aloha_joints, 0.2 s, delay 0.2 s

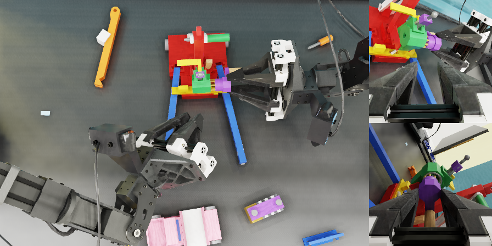R joints -31 20 59 139 80 121, 115 -78 99, -8 100 -2, 39 5 92, 25. L joints -20 27 18 -96 -75 9, 42 -5 133, 85 -45 -27, -22 -77 60, 23. Camera -149 -10 780, 27 2 -96, 3 -100 -1
[-0.348, 0.476, 0.323, -1.668, -1.309, 0.160, 0.41, -0.538, 0.341, 1.021, 2.420, 1.398, 2.111, 0.45]

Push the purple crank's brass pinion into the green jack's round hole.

[-0.348, 0.476, 0.323, -1.668, -1.309, 0.160, 0.43, -0.525, 0.353, 1.000, 2.432, 1.397, 2.106, 0.00]
